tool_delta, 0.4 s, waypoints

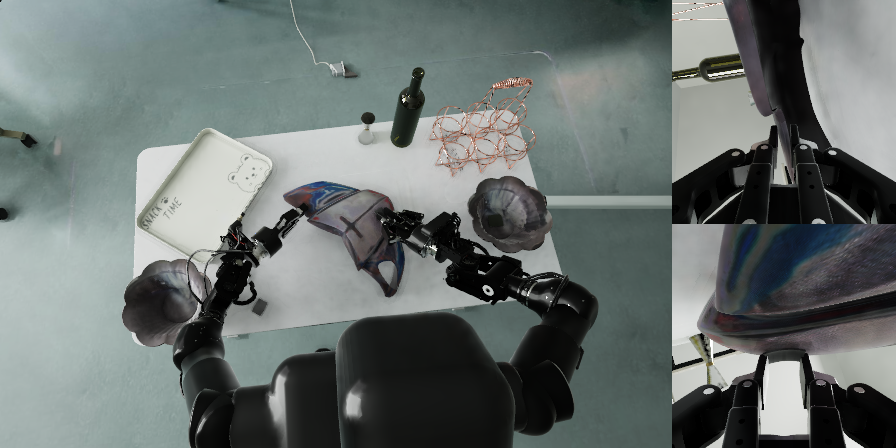R 118 1072 375, -67 38 64, -74 -32 -59, 27. L -104 1091 397, 65 19 73, -23 97 -5, 14. Camera 1166, -1 95 31, 100 1 0

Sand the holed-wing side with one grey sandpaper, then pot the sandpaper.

R506477499502498515473 L506509499497502501486
